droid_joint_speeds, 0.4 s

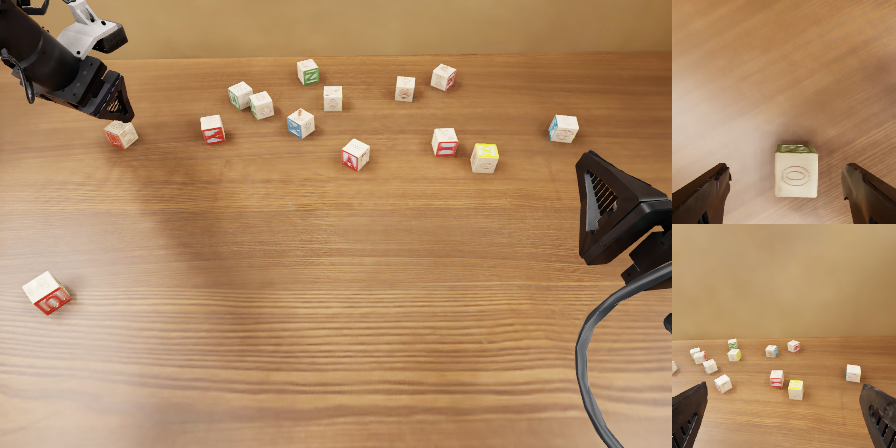R joints -7 1 1 1 -15 6, 243 -236 210, 99 13 1, 13 -99 -9, 91. L joints 14 137 114 -47 15 37, 539 336 59, 39 -18 -90, -43 -90 -1, 63. Camera 10 9 442, 62 -1 -79, -2 -100 -1

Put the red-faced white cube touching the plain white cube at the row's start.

[0.00, 0.00, 0.00, 0.00, 0.00, 0.00, 0.00, 0.00, 0.02, -0.01, 0.02, 0.00, 0.02, 0.32]
